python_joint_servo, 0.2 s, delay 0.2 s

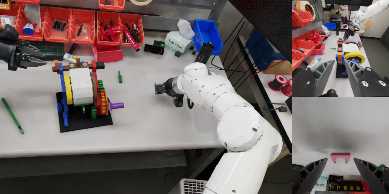R joints 30 -64 -69 -66 -44 -29 -7, 663 -249 34, 49 13 -86, -26 97 -1, 70. L joints -31 -45 54 -48 -97 -2 -80, 565 220 225, 23 -83 -50, -96 -28 3, 26. Camera -15 -8 858, 60 -15 -79, 0 -98 18
right.servo_j([0.532, -1.121, -1.211, -1.155, -0.763, -0.502, -0.117])
right.gripper.move(0.070)
left.servo_j([-0.535, -0.782, 0.941, -0.846, -1.697, -0.038, -1.399])
left.gripper.move(0.026)

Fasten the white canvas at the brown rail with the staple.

right.servo_j([0.480, -1.144, -1.204, -1.090, -0.762, -0.513, -0.141])
left.gripper.move(0.025)
